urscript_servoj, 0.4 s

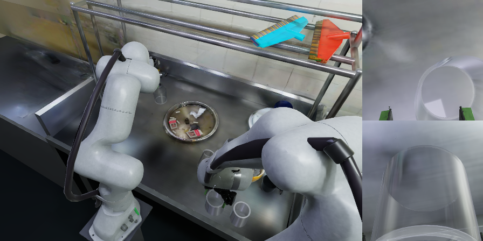R joints 32 6 16 -158 24 158 38, 230 -24 38, -16 7 -98, -20 -98 -3, 87. L joints 9 41 22 -90 -55 139 78, 718 613 143, 47 -14 -87, -25 -97 2, 55. Camera -274 -129 984, 64 35 -69, 48 -88 0
servoj([0.5626, 0.0978, 0.2848, -2.7649, 0.4107, 2.7594, 0.6691]) # right
rq_move(1) # right
servoj([0.1551, 0.7188, 0.3881, -1.5653, -0.9642, 2.4237, 1.3663]) # left
rq_move(96) # left

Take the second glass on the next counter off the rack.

servoj([0.5611, -0.0978, 0.2861, -2.7863, 0.4041, 2.5853, 0.7014]) # right
rq_move(0) # right
servoj([0.1998, 0.8407, 0.3283, -1.4930, -1.0594, 2.4894, 1.4400]) # left
